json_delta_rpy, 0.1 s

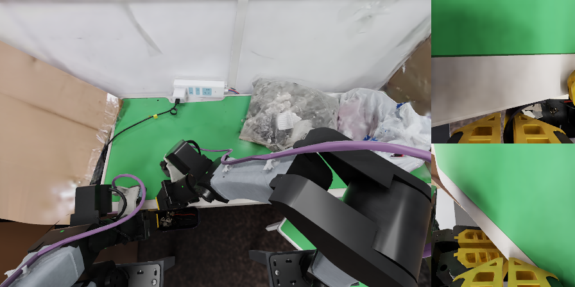R 174 137 12, -21 72 -67, 21 -64 -74, 0. L 137 169 -22, 24 -42 -88, 2 -90 44, 5. Camera 69 13 561, 46 -5 -89, -6 -100 3

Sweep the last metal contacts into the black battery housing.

{"right": {"position": {"x": 3.2, "y": 0.4, "z": 5.5}, "rotation": {"roll": 0.0, "pitch": -0.1, "yaw": 0.2}}, "left": {"grip": 0.00}}
